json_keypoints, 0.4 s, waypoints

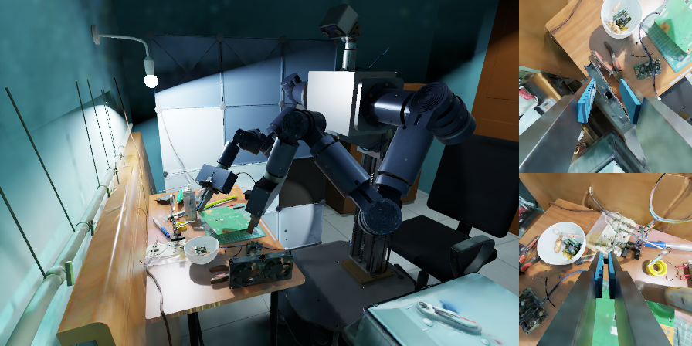R 561 -17 126, 58 32 -75, 43 -90 -5, 6. L 457 267 190, 27 -22 -94, -65 -76 -1, 30. Camera 678 926 599, -32 -88 -34, -94 34 0
{"right": {"points": [491.3, -56.2, 215.6, 555.3, -5.8, 126.6, 566.4, -28.7, 125.3]}, "left": {"points": [424.4, 293.1, 302.9, 440.5, 248.0, 190.1, 472.6, 285.8, 190.5]}}

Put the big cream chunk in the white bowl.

{"right": {"points": [488.3, 2.9, 176.9, 558.5, 66.1, 102.2, 570.0, 49.7, 101.9]}, "left": {"points": [424.6, 292.9, 303.1, 440.8, 248.0, 190.3, 472.8, 285.8, 190.7]}}
